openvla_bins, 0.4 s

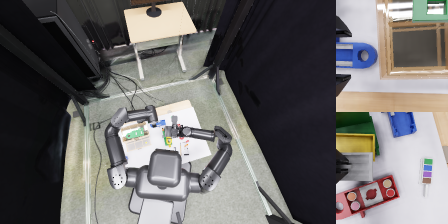R 47 186 1214, -1 21 98, 100 2 1, 5. L -134 102 1262, -2 38 92, -23 -90 37, 58. Camera 1294, 2 -38 -92

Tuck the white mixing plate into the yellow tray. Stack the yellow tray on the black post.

110 126 129 127 127 127 0 128 128 128 128 128 128 140
